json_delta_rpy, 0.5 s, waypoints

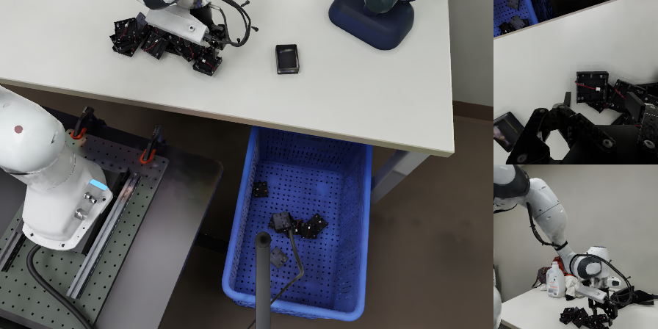R 413 -182 96, 0 0 -100, 16 99 0, 78. Camera -152 -481 831, 37 12 -92, 30 -95 0

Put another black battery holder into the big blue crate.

{"arm": {"position": {"x": 0.3, "y": -1.1, "z": -60.0}, "rotation": {"roll": 0.2, "pitch": 0.3, "yaw": 0.0}, "grip": 0.76}}
